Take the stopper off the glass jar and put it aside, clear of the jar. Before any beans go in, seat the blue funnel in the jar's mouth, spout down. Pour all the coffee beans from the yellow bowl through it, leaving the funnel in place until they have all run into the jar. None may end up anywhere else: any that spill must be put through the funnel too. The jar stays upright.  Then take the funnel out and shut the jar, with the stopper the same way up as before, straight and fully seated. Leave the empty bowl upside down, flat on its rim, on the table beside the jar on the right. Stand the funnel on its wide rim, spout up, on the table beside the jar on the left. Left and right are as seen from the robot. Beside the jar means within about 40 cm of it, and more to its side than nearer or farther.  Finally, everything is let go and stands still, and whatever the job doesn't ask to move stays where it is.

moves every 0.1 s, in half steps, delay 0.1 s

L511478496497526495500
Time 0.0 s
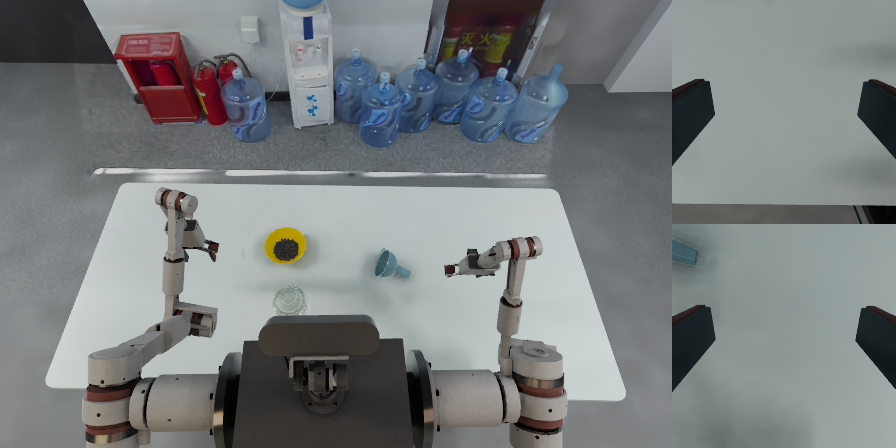C558 R595780380501597526600499499079e617775319 L393779392501600496600499500078e389765341

L524456496495552491500
L539452496496564486500
L550458489495570483500
R473480517498496483500 L560468484497572482500
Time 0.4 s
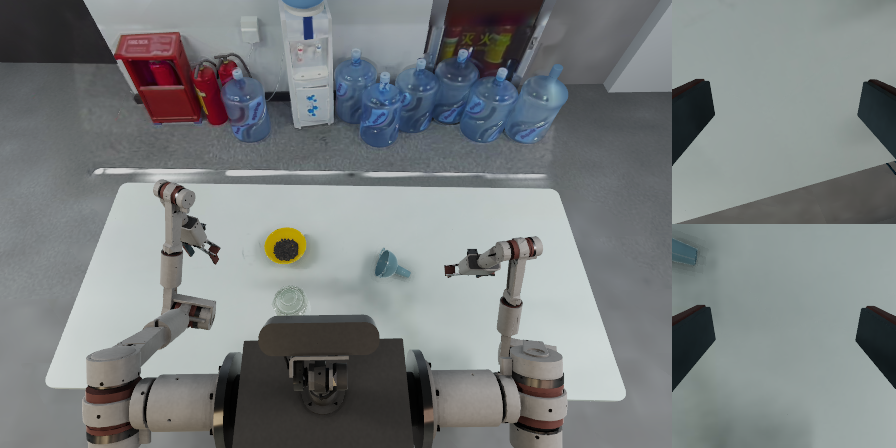C558 R595781380501597526600499499079e616774321 L399772389506599490591491460078e389761345

R449460534497490466500 L565474484498572480500
R412466542497484453500 L569480482499572479500
R387482534495482447500 L572484479501572477500
R377500539491482448500 L575490478500572474500
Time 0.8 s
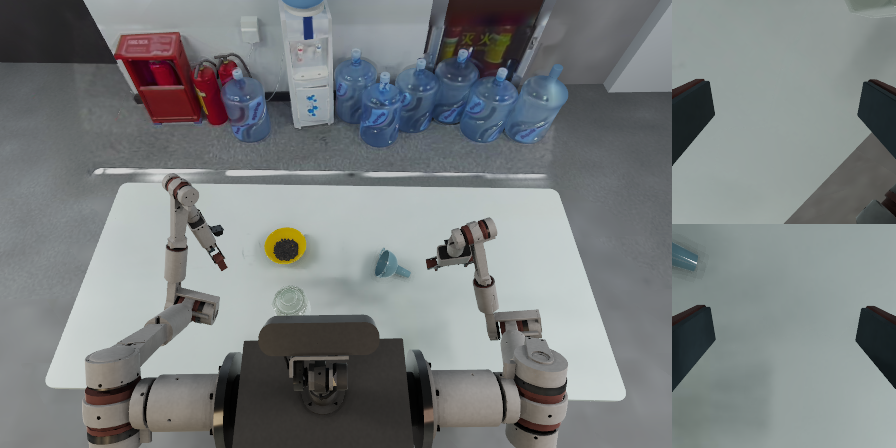C558 R580776387529593523594468508079e604766339 L414767384514597482547477415078e392758348

R378512548490486453500 L577492478500572474500
R380524549488488454500 L579496476503570474500e499496504
R383530552487488456500 L580498475504568473500e496498502
R390536549485490459500 L574504473506568471500
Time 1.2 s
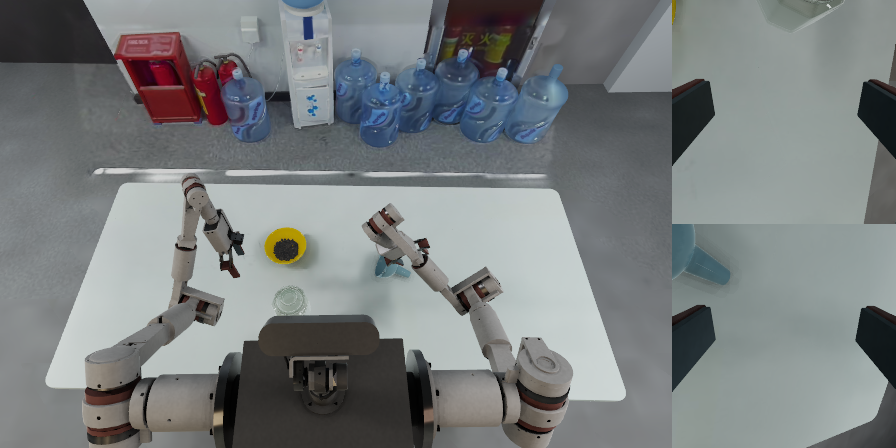C558 R558780396554582518580443519079e583758352 L429766379520595475496475403078e394758349

R397542547485490459500 L580508472508568468500
R419546539485492465500 L578514471510566469500
R438548532487496471500 L577516472508562471500
R463540524493498484500e414478476 L568524473506550474500
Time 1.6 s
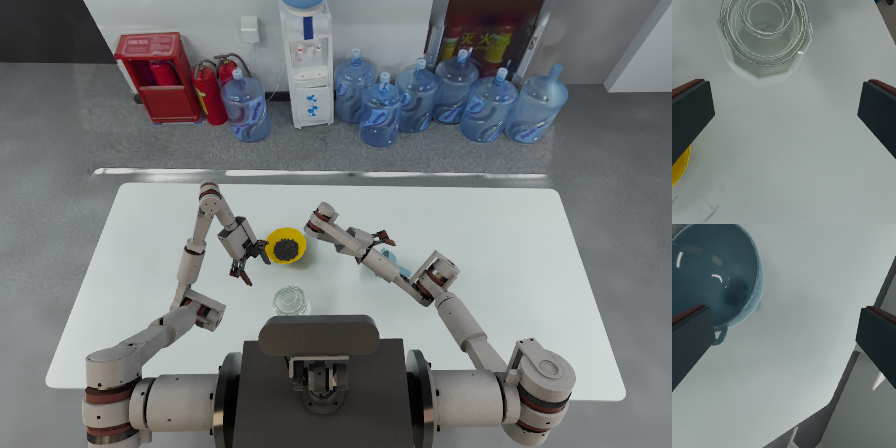C558 R540790405573566514561427530079e557749354 L445769373527591469444489418078e395760348

R479530516496498492500e444490477 L559530476505538478500
R489518507 L541530482504522488500
R497502500 L529526487501508496500
L515514494
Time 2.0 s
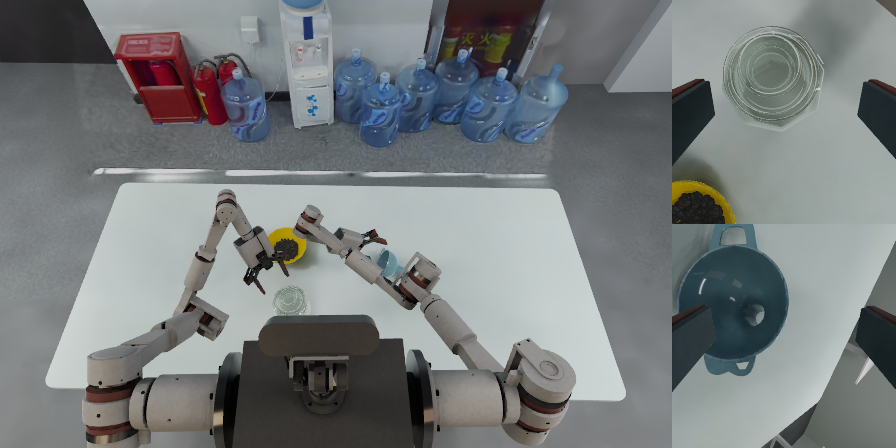C558 R536796409577562513556424533079e546746351 L455775368530589465424500435078e397763345

L506502499
L503498503
L502498504
L502498504
L502498504
L503498503
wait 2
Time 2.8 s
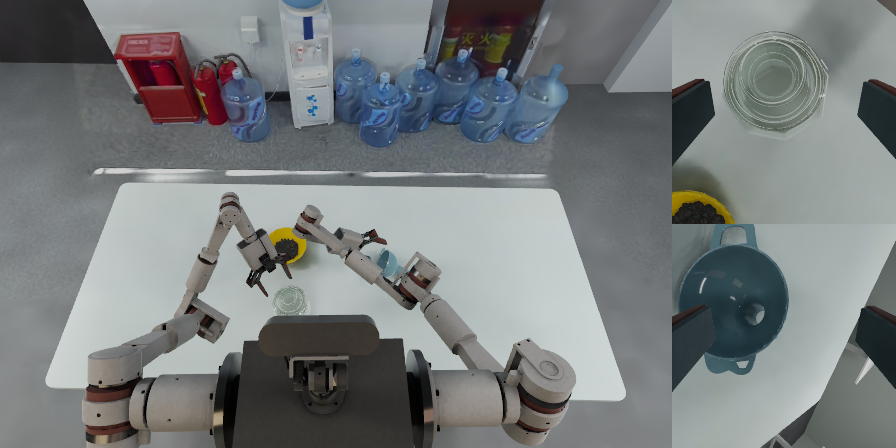C558 R536795409577562513556424533079e547746351 L457776367530588464423500436078e397764343

hold
R519514505498500499483 L513520497
R538526510497500500483 L526538493
R541530510497500500467 L526546487
R541532507498500499479 L521546484
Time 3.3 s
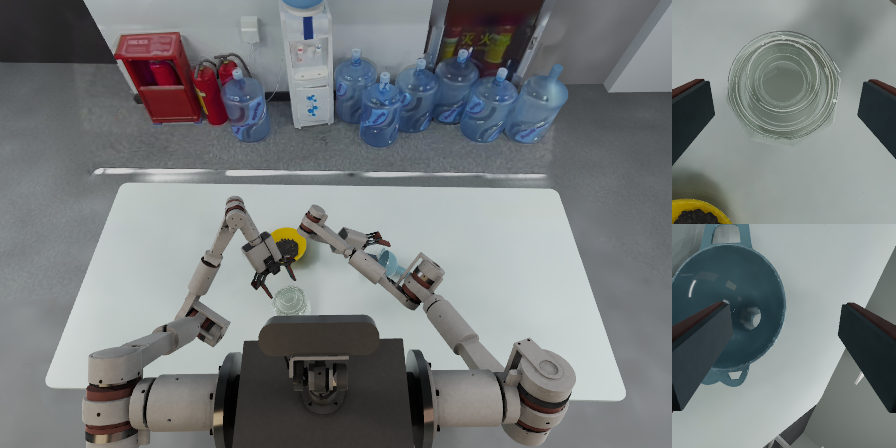C558 R540798410577562513556424534059e549748351 L460781367531588465424500435078e398766342

R530524504500500500473 L514538486500500500494
R522516502500500500486 L510528488500500500494
R512508502500500500463e502512491 L505514491500500500461
R504504501500500500471e495508491 L501506496499500502464
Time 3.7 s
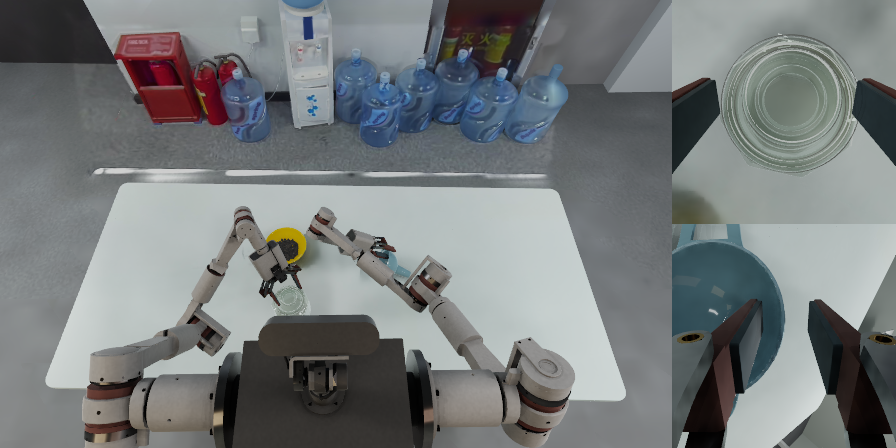C558 R546802411577562513555424534022e554751351 L463788364531588464424500435069e398769338

R500504497500502500483 L500502500500500500474
L500500500500500500488
L501500498500500500488
L501500498500502500488
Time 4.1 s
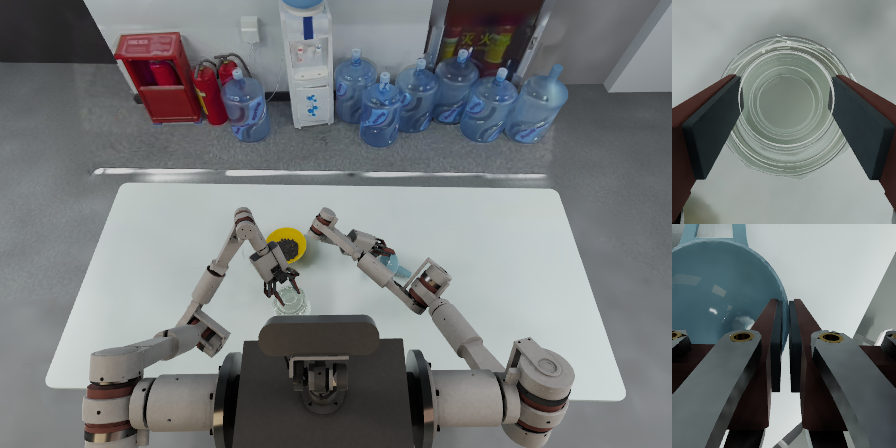C558 R547803411578562512555424534003e554752350 L464788364531588465424500435051e398769337

L500502500
hold
hold
hold
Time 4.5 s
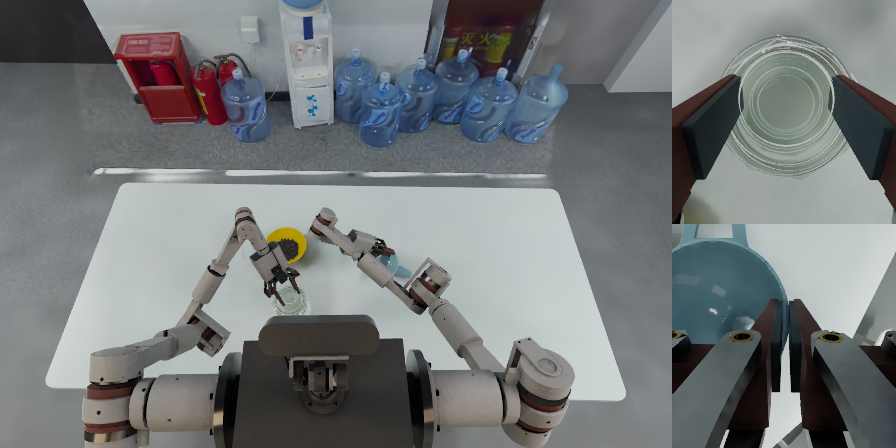C558 R547803411578562512555424534003e554752350 L464788364531588464424500435051e398769338

R498478499 L499482502
R498456496 L499462502500498500490
R486430491502498504497 L487440513500492500490
R476412485504498508497 L475426524501490498490
R455406473512500520497 L451434550503486500490
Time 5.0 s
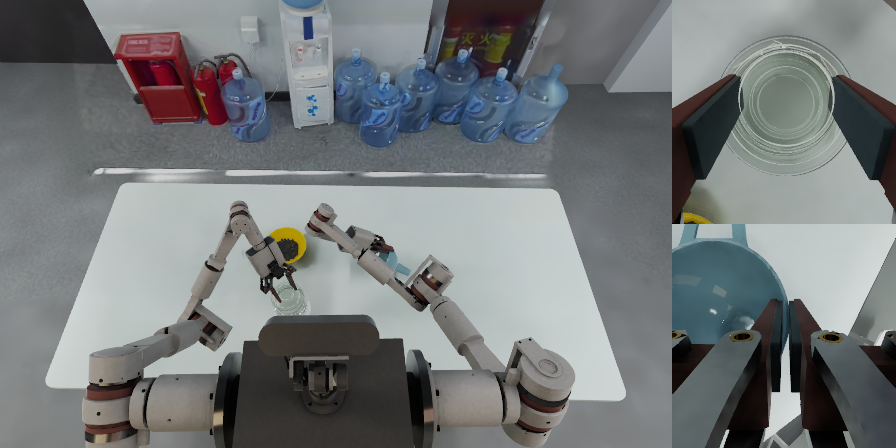C558 R543789408576564514557425533003e554750352 L460778366531588465426499432051e398765342

R437404464518500528497 L429446568503480500490
R421414454519500536497 L413480578502478501490
R411424445521502543497e465502479 L408510585500478500490
R403436439522502546497e454510468 L411546577500478500490
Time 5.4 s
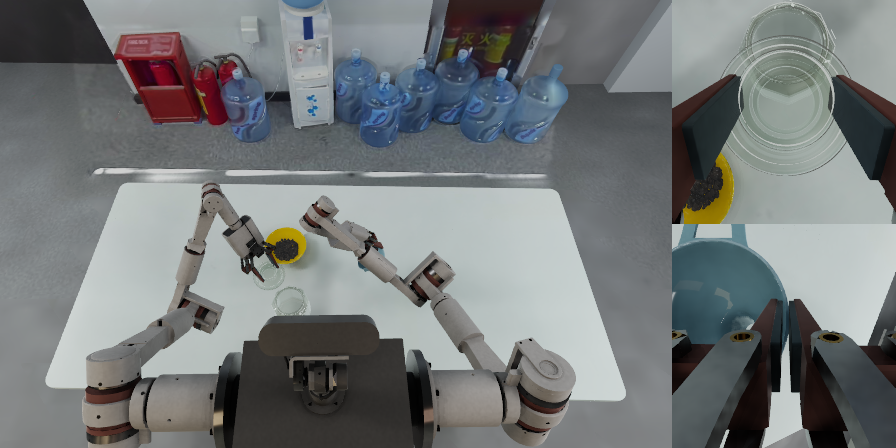C558 R530773401561576521573435524003e553748353 L446772379535589470435500424051e392760346

R397448434520502548497 L420570569500480500490
R392458433519504552497 L435594551497484500490
R389464430518504554497 L447608539499486502490
R388478429513506554497 L465612523499488502490
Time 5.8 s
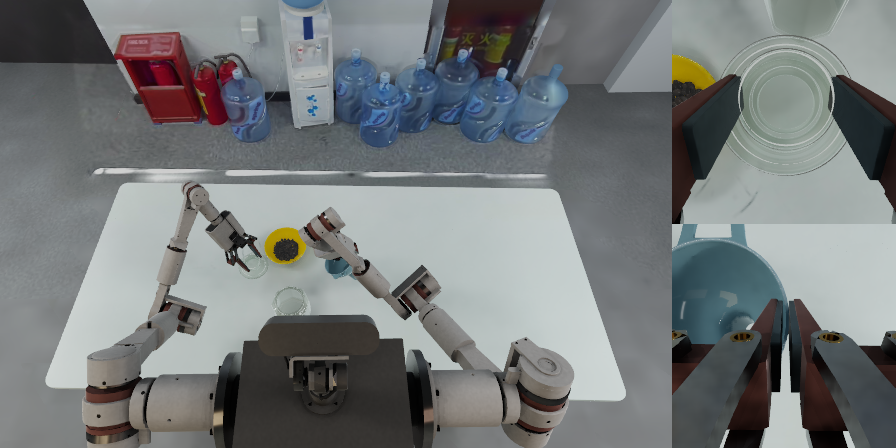C558 R509762387531589533592463512003e543751345 L432788393539588475445501416051e380761342

R385486429510506554497e491508485 L477608515497492500490
R397498439509504549497 L488590505
R405508446509504543497 L493574499499496502490
R426524455505502532497 L497552500
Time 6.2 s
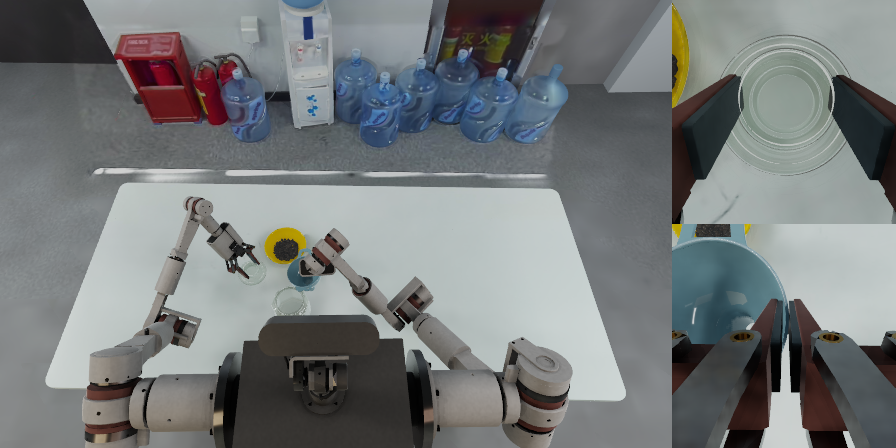C558 R482760372493591540600505505003e540755337 L427810397541588477450500413051e376766336

R447532467502500520497 L500538497
R472530480500502510497e515518491 L501524498
R488524490e520504514 L500514500
R499510502 L500506500498500499528
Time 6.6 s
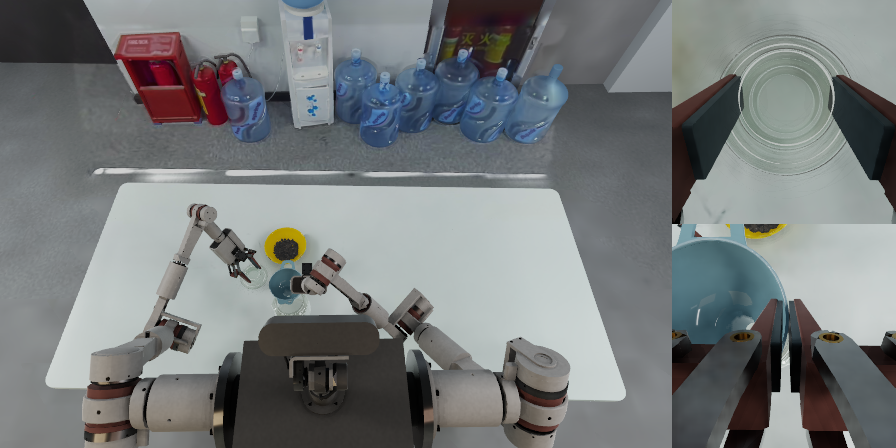C558 R475765367485590541599515505003e541760333 L427816396540588477451500413051e376768333

L500502500500500500528
L500500500500500500523
Re507494514 L500500500500500500507
Re507494514
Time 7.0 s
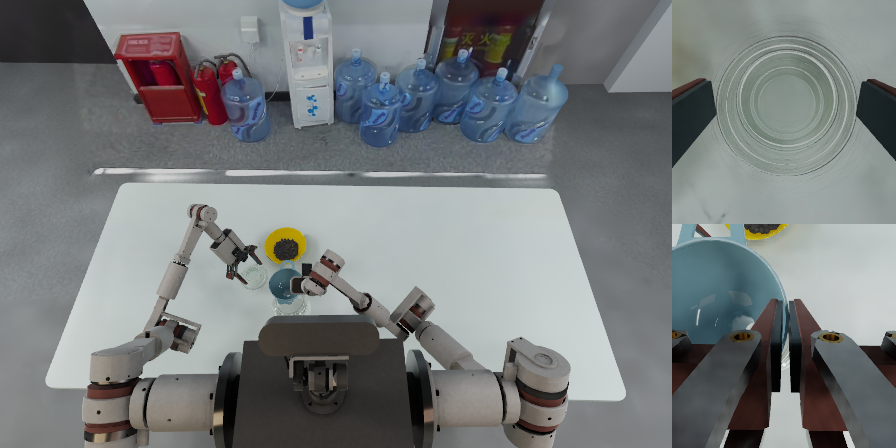C558 R474766367485590541599515505003e542760335 L427816396541588477450500413078e376768333

hold
hold
hold
hold
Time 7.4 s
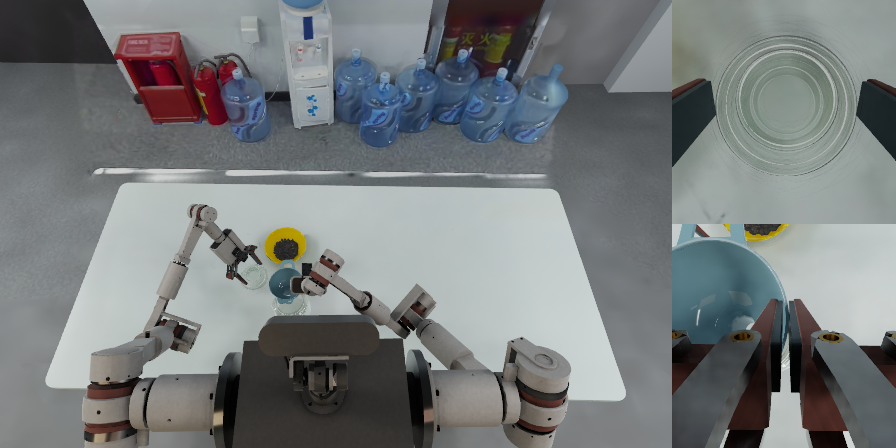C558 R475766367485590542599515505003e543759336 L427816396541588477450500413078e376768333

hold
hold
hold
R500526497501500498497 L488474505
R498552496501500496497 L474450513
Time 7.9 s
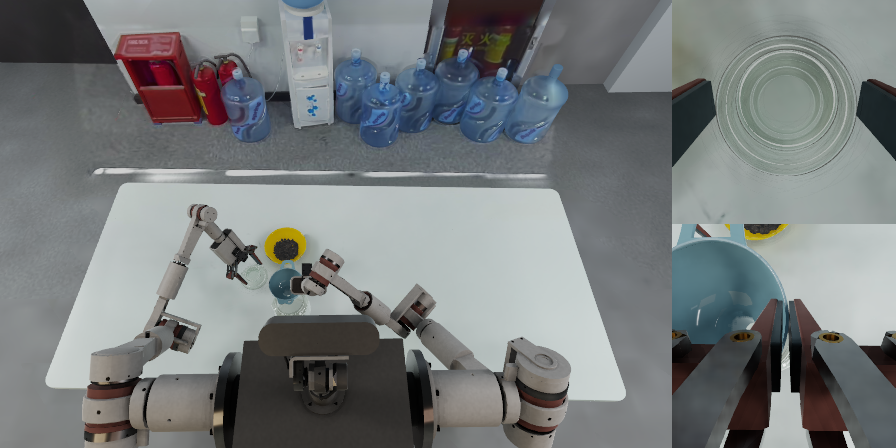C558 R474767367485590542599514505003e544760335 L426815396540588476450500414078e375766335

R499566494 L456442529
R500566497e538522498 L442444536
R503556497e536514506 L436464538
R504544501 L436484538
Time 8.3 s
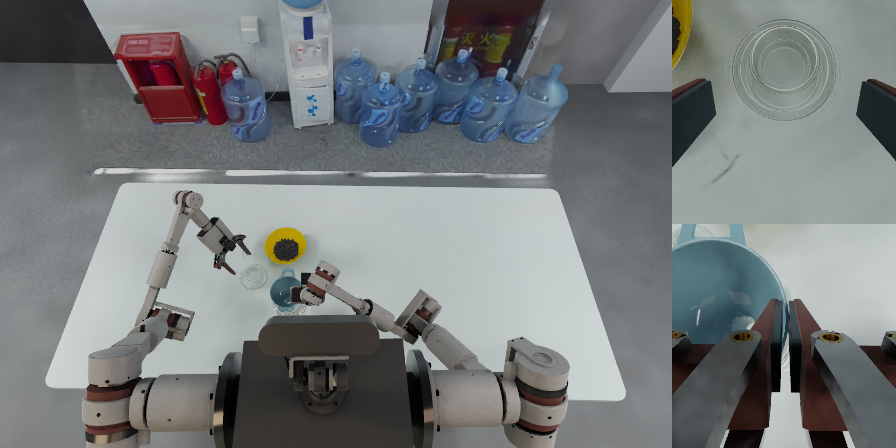C558 R474779366486590542599513505003e549765333 L417805402540588476450500413078e371761339

R502530501 L453494526
R501522498 L469498519
R501512498500500500531 L487500510
R500506500500500500531e510492519 L496500502
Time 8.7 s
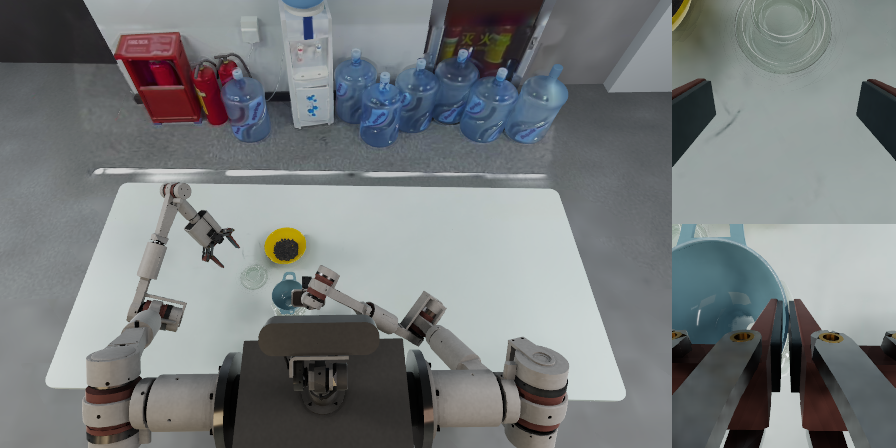C558 R474785366486590542599513505009e552766333 L408804407540588476450499413078e367756343

R500500500500500500524e508490519
R502498504501500498506
hold
hold
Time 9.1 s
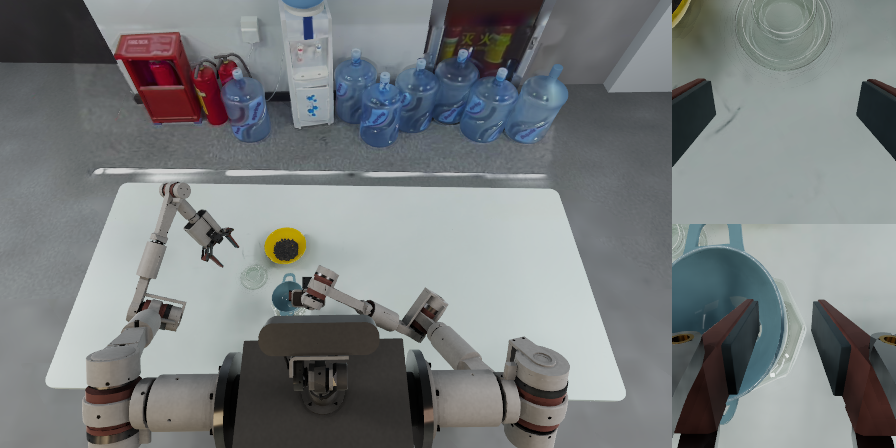C558 R474785366487590542599513505032e553766335 L408804407540588476450499413078e367756343

hold
hold
R504472488
R509444474
R508432494495502509507
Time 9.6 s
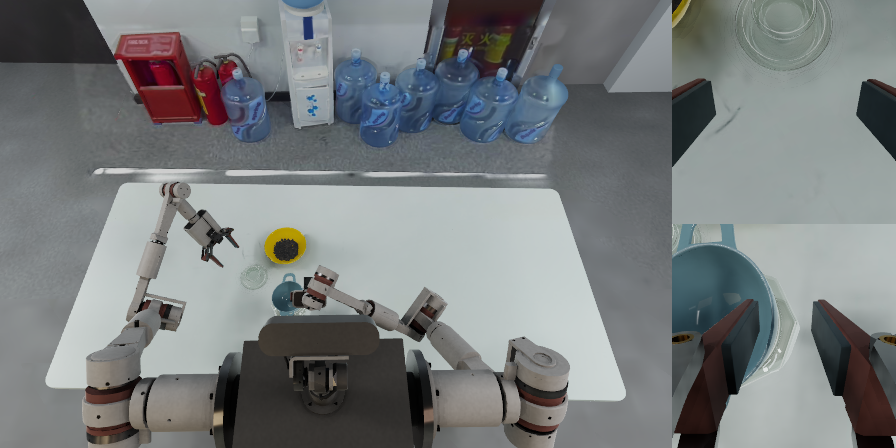C558 R476782365488590542599511504032e553765336 L408804407540588476450499413078e367756343

R507434516490504518507
R509468564484508526517e540494530
R510504601477510531514e567506529
R518534620477510525521
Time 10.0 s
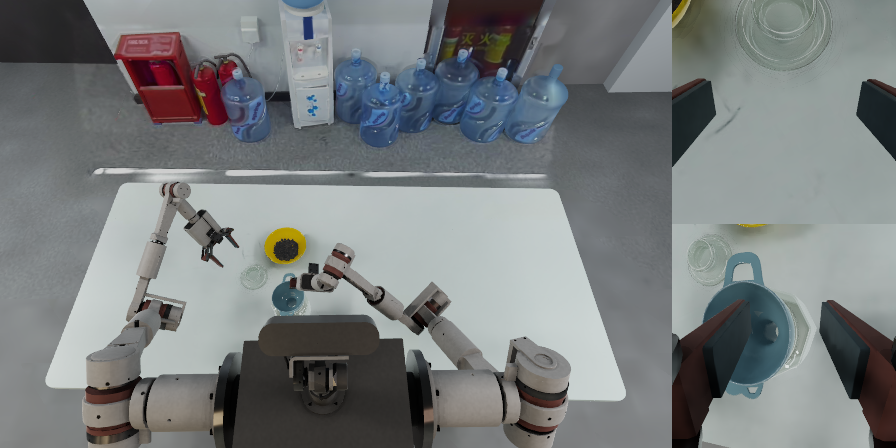C558 R476772375472591532595530498050e556763340 L408804407540588476450499413078e367756343

R513552619478510524514
R510564614479510522521
R508568610479508519515
R505572602482508516511
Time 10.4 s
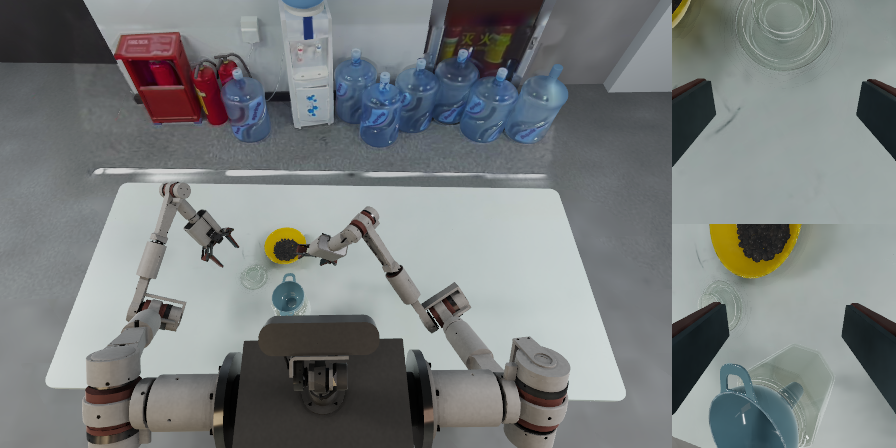C558 R477785399459589520589544488074e566765342 L408804407540588476450500413078e367756343

R501574594482508516500
R495570573486504511500
R494564557489504507500e503484518
R492548535495502503500e503490513
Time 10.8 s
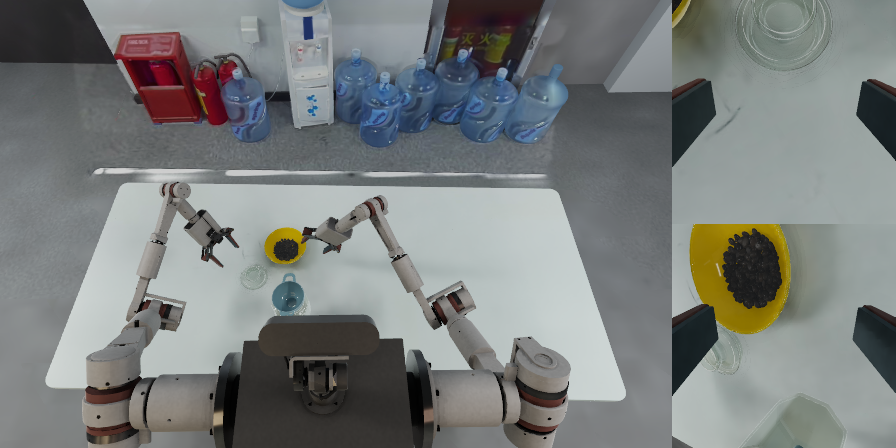C558 R477798415452587514584550480076e568764343 L408804407540588476450500413078e367756343

R496534520
R496516507
R500504500
hold
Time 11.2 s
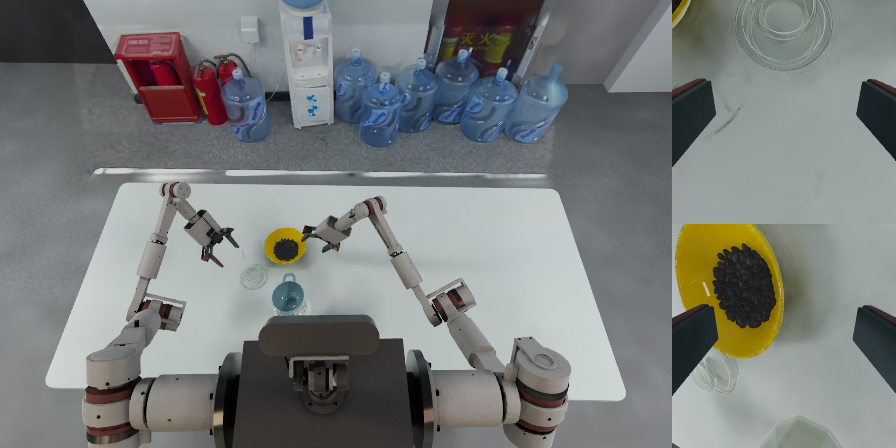C558 R476804419452587513584550478076e568763345 L408804407540588476450500413078e367756343

hold
R485522503499500502487
R471542504499500502487
R469548503498500499472
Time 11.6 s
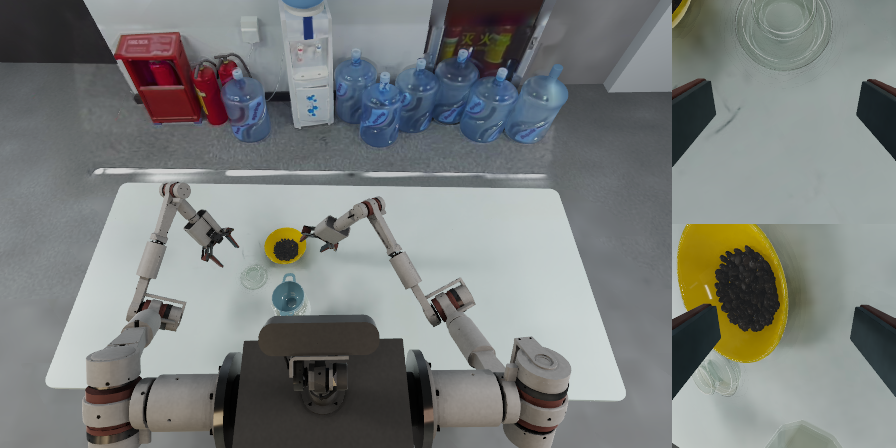C558 R474806420451586513583551478069e567762345 L408804407540588476450500413078e367756343

R472548503498500499481
R477538502500500500470
R483528502500500500481
R490516502500500500461
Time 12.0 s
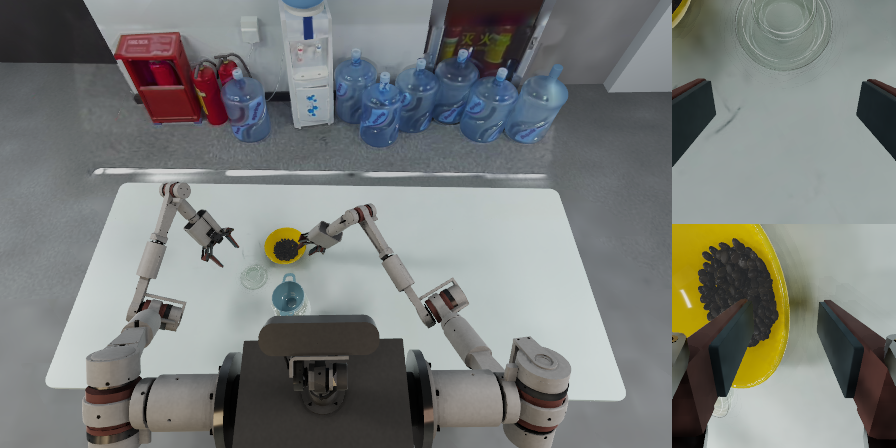C558 R469815420451586513583551478033e563762344 L408804407540588476450500413078e367756343

R497508500500500500472
R498504499500500500484e508496506
Re508496509
hold
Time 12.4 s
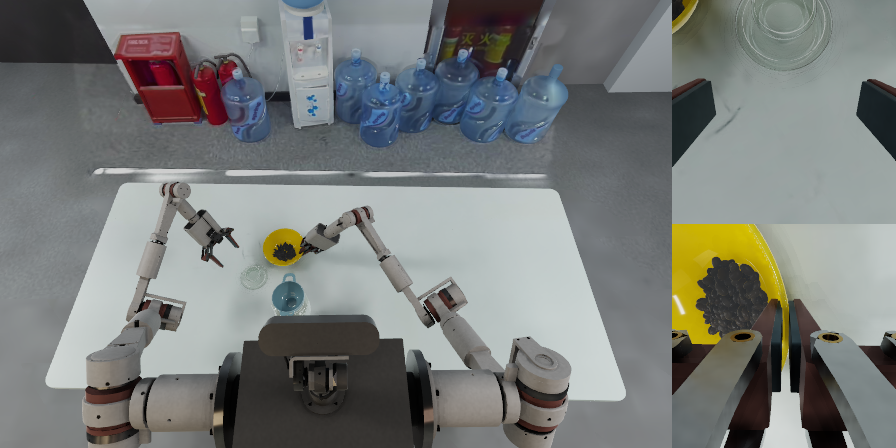C558 R467817420451586512584551479003e562762344 L408804407540588476450500413078e367756343

hold
hold
hold
R500482500
R498464499
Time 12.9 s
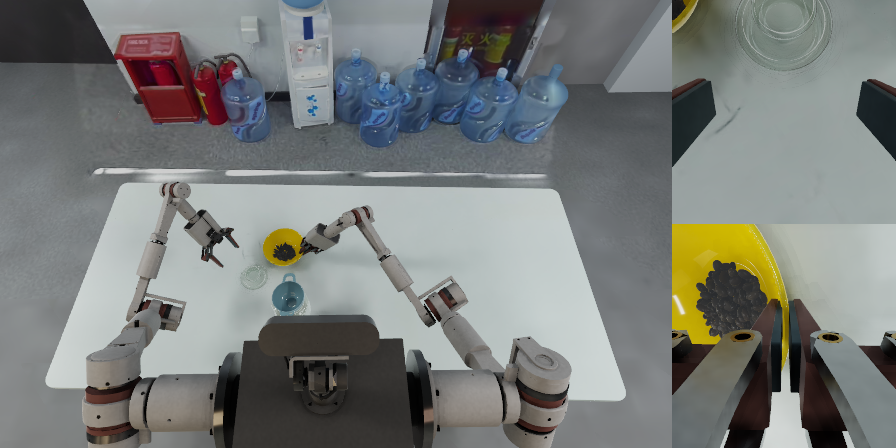C558 R467817420451586512584550479003e563761344 L408804407540588476450500413078e367756343

R497438497
R497418495
R496400489506492502497
R493390484509488505497
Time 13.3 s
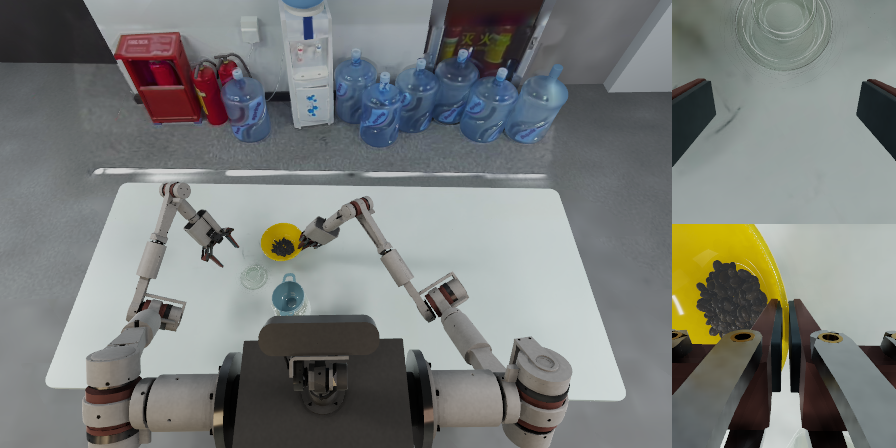C558 R467800418451586512584551481003e563759347 L408804407540588476450500413078e367756343

R489390473515480507497
R483394460521470509497
R483414445528462510497
R481430435535456511497
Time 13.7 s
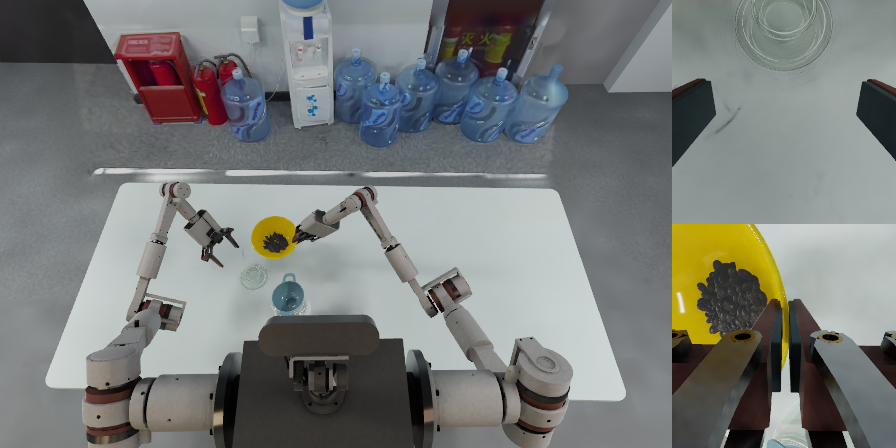C558 R464780411444582513582557502003e565758349 L408804407540588476450500413078e367756343

R485456436532458508497
R490476440529462506497
R498488449526470503497
R501494457520478501497
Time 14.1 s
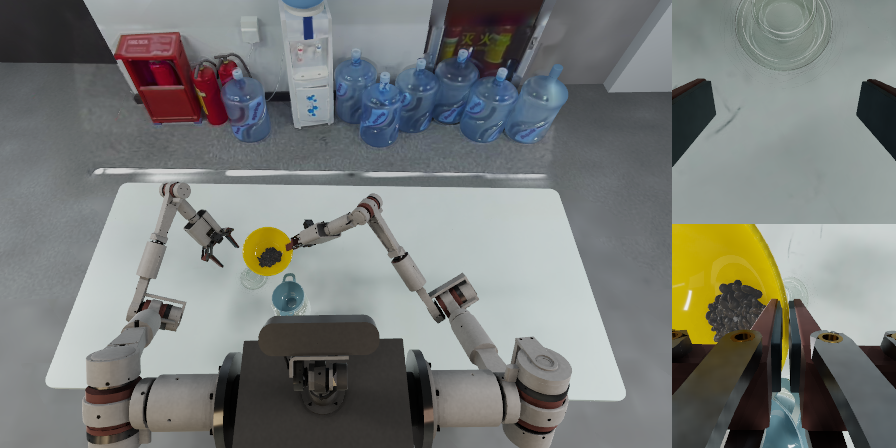C558 R461771397435575514572555543003e571762346 L408804407540588476450500413078e367756343

R504498473513488500497
R505500484507494501497
R504500493
hold
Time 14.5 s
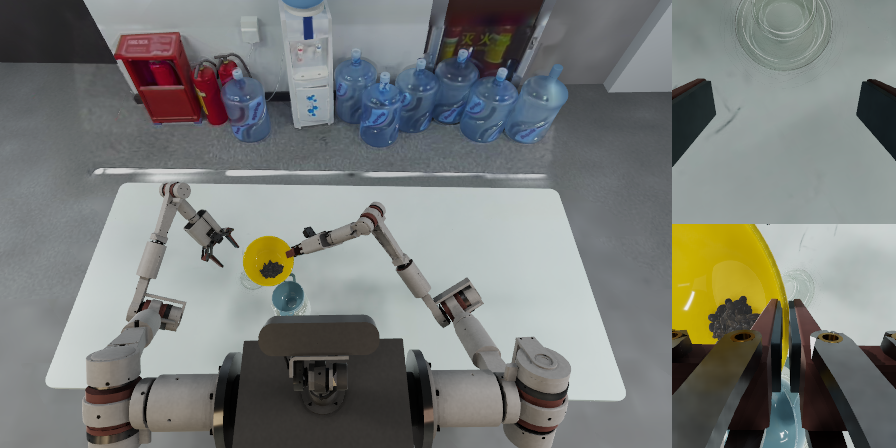C558 R462771393434574514569552550003e574764344 L408804407540588476450500413078e367756343

hold
hold
R501496493511500506497
R500492484521502512497
R508496478530502517497
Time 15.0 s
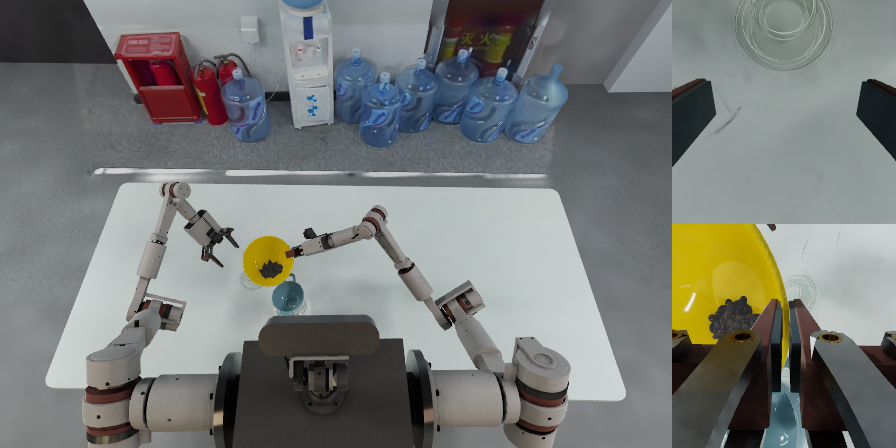C558 R462769392431570519567551553003e576767341 L408804407540588476450500413078e367756343

R512498476535500521497
R514504473535500521497
R516504474536500522497
R516502477533500519497
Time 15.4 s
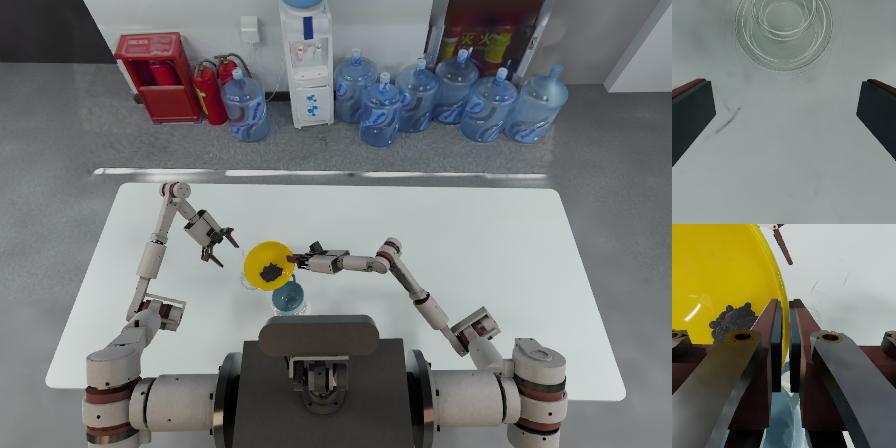C558 R464767387421548537559544568003e590778324 L408804407540588476450500413078e367756343

R515502479529502518497
R511498483524500515497e543522429
R510502485520500511497
R506498489517502511497 L506474499482482490500
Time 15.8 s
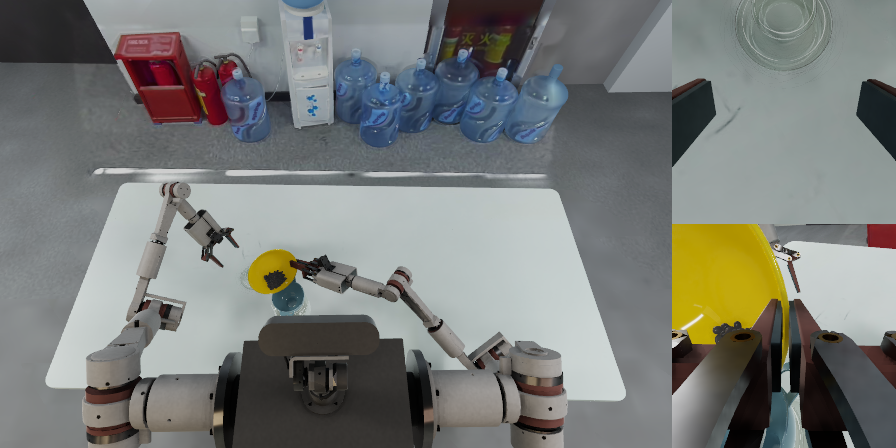C558 R466766384416530546554536576003e600784309 L408804407540588476450500413078e368755344

R506500489514500509497 L510448498463464482500
R505500491512500507497 L522444495451456481500
R505500494512500507497 L534450487444456480500
R505500494511500506497 L544460481440458479500
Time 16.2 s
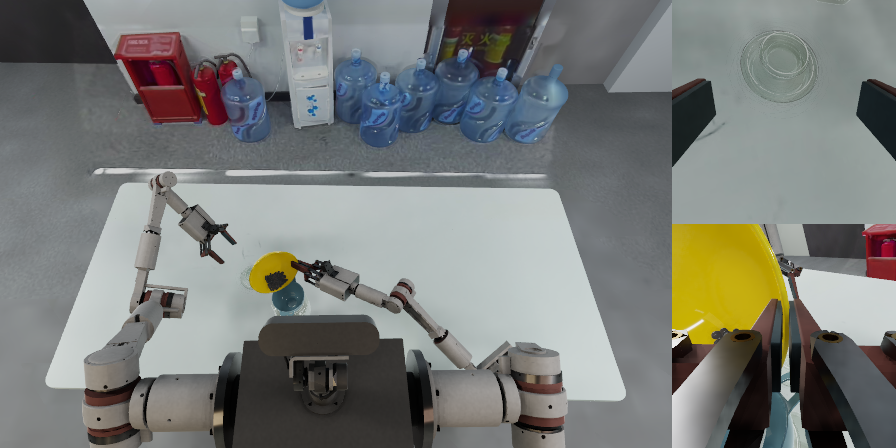C558 R467765383415520548552532579003e605785304 L411795405557574465473477406078e370752348

R505500494511500506497 L549466478436460481500
R504500493511500506497 L556472473433468484500
R505502494509500505497 L559476468432472486500
R505500494511500506497 L564476462429476486500
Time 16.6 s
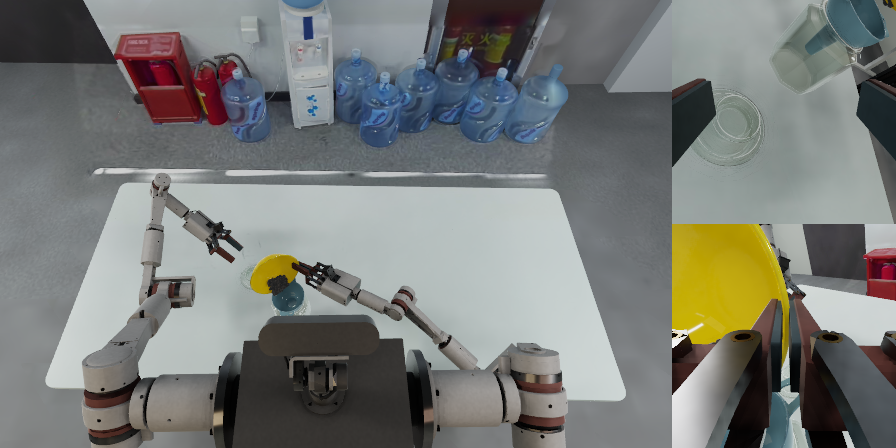C558 R468764381414511550551527582003e610784302 L423787399578542454495431428078e378751351

R505502494511500506497 L567478456426480486500
R504504493511500506497 L570478452426488489500
R504502493511500506497 L571482447426492489500
R505500491512500507497 L567492459439496489500
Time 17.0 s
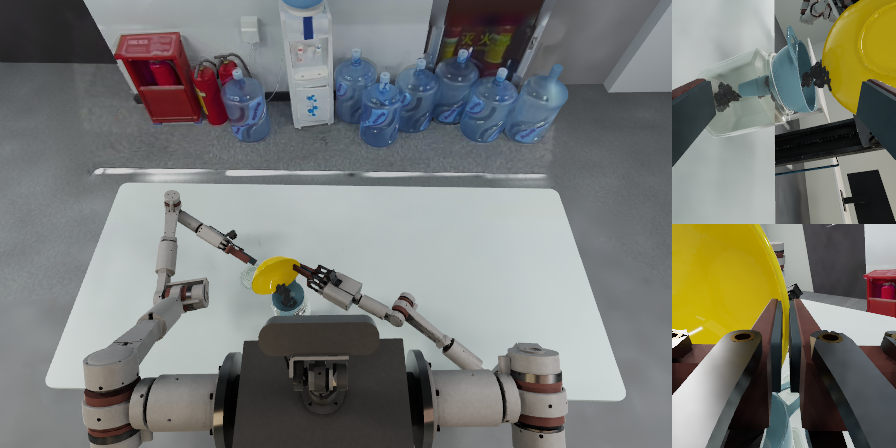C558 R468764380414503550550524583003e615783301 L436783390585512449495405469078e385755349

R506500492515500510497 L561504470451500491500
R506504489518500510497 L545516493470500496500
R507504488518500510497 L531528510487500497500
R506504489516498508497 L514516509
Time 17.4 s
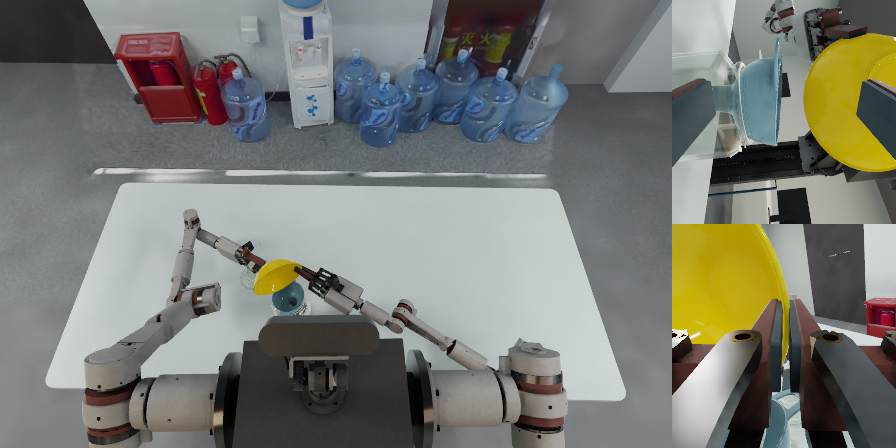C558 R470763378414490550548518586003e620781303 L448785386586491450489401499078e392758348

R505504491513498506497
R503502497506500502497
hold
hold
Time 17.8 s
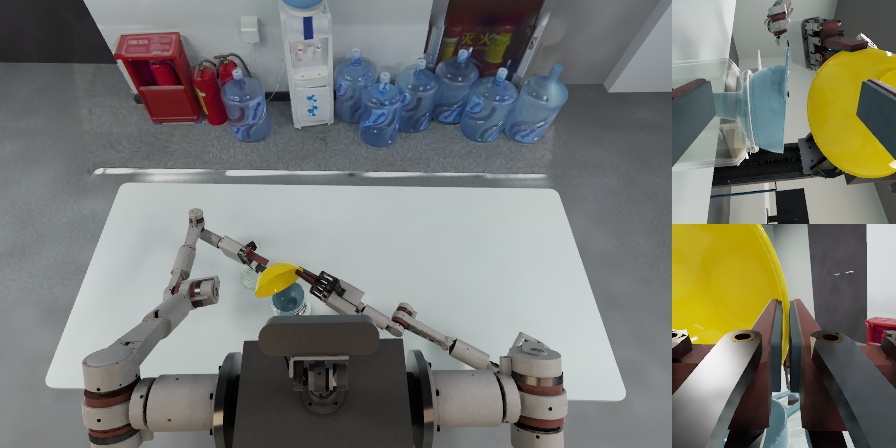C558 R470763376414484549547513587003e623779307 L449786387586491450489401500078e391754352

hold
hold
R510482503507498498497
R522462508512496495497
R542452519530492486497
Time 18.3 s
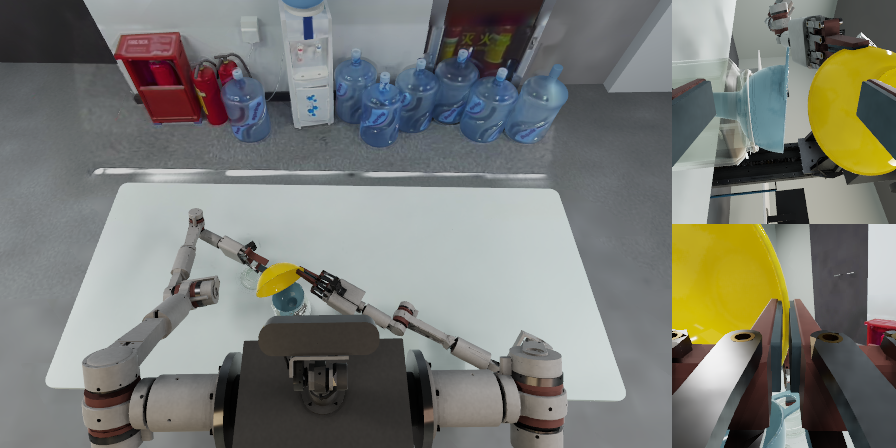C558 R472760377413484547546508588003e628774312 L449786387586491450489401500078e392754351

R555450524547486477497
R567462529561482473497 L522496495504498495485
R574472527571480473497 L544494487508498491485
R575488522574482475497 L551496479506498492469
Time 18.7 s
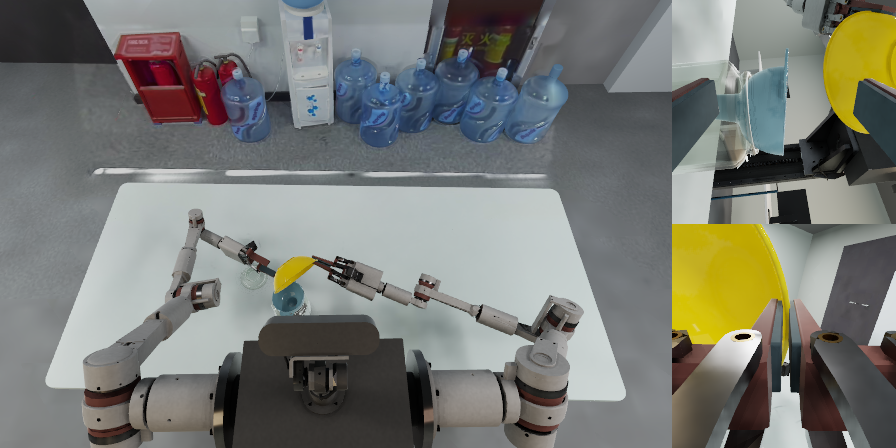C558 R485752381406483529533465588003e643757328 L452786386586490450487401497064e394758348

R576498518579480479497 L547496477503498497479
R577516514575480484497 L536498481501500498472
R576526508573480490497 L525498485501500498484
R580544503571480496497e495526475 L515498491500500500462
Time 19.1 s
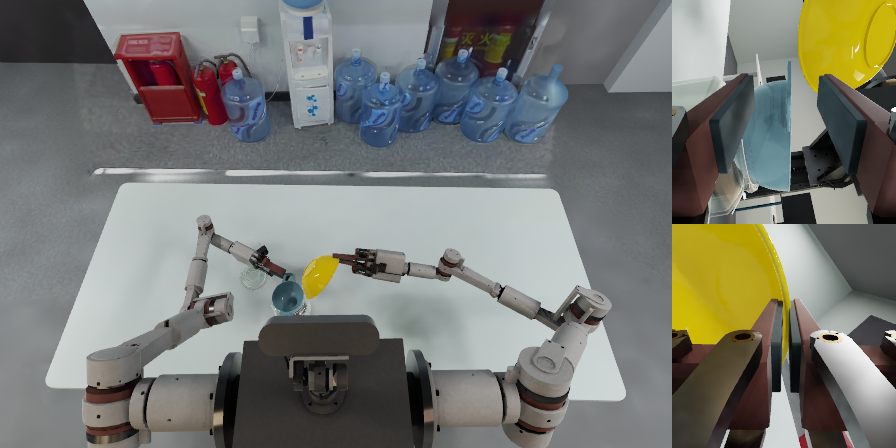C558 R498753382401485506516423561003e650749330 L460785382586489450486401496033e401764342

R581560502571480499497e479542472 L507500495500500500472
R578580502564484503497 L501500498500500500484
R574592501555484506497
R557598503535490505497
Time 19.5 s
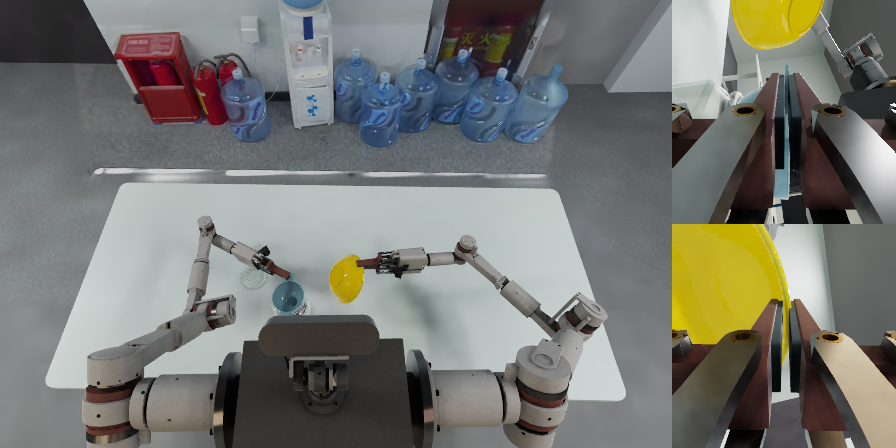C558 R518770381403488481510401511003e646756327 L461784381586489450485401496002e402765341

R541598507519496502497e448548491
R523584503507498501497e447550485
R512564504
R506546502
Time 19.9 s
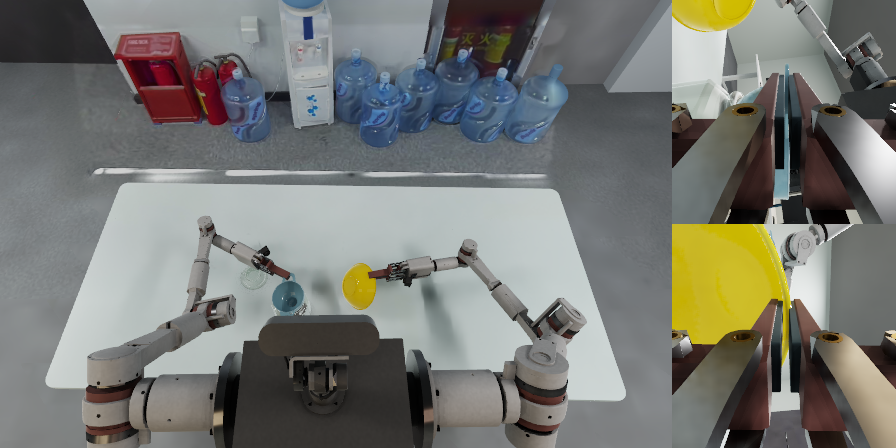C558 R525788382403488478511401503003e637763326 L461784381586489450485401496002e402765340

R502534501
R499522502e474522491 Le488502498
R499514502e475522487 Le487502500
hold
